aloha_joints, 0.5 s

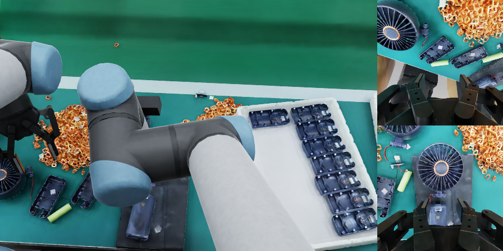R joints -166 -108 144 -126 -97 16, 251 -12 95, 3 -12 -99, -4 -99 12, 42. L joints -185 -95 130 -95 -110 -30, 260 206 114, -50 -29 -82, 50 -86 0, 58. Camera -114 -116 838, 54 3 -84, 5 -100 0
[-3.237, -1.658, 2.265, -1.660, -1.915, -0.529, 0.68, -2.906, -1.886, 2.517, -2.198, -1.695, 0.276, 0.49]

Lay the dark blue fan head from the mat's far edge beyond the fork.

done
